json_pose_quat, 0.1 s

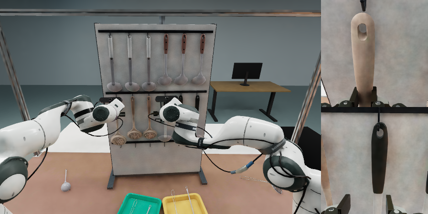R 609 -12 599, 91 7 -40, 8 -100 1, 51. L 635 293 572, 90 6 -43, 7 -100 1, 20. Camera -394 -2 1057, 92 1 -38, 2 -100 0
{"right": {"position": [0.609, -0.012, 0.599], "rotation": [0.020, -0.835, -0.037, -0.548], "gripper": 0.051}, "left": {"position": [0.635, 0.293, 0.572], "rotation": [0.016, -0.846, -0.031, -0.532], "gripper": 0.020}}

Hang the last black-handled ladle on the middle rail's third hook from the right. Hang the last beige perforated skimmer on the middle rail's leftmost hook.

{"right": {"position": [0.595, -0.023, 0.609], "rotation": [0.015, -0.839, -0.028, -0.543]}, "left": {"position": [0.637, 0.292, 0.575], "rotation": [0.016, -0.845, -0.031, -0.534], "gripper": 0.000}}
